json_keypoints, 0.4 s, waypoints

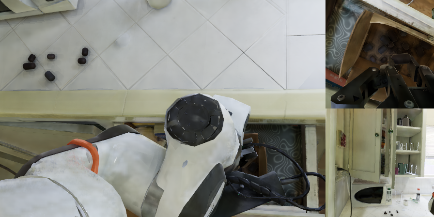R 322 -279 -72, -2 2 -100, 4 100 2, 26. Camera 174 -311 711, 38 11 -92, -35 -90 -26
{"arm": {"points": [324.8, -281.2, 47.7, 321.1, -302.2, -72.6, 322.8, -255.8, -71.8]}}

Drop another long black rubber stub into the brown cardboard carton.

{"arm": {"points": [329.9, -286.5, 48.3, 329.1, -296.4, -71.7, 329.7, -276.4, -71.7]}}
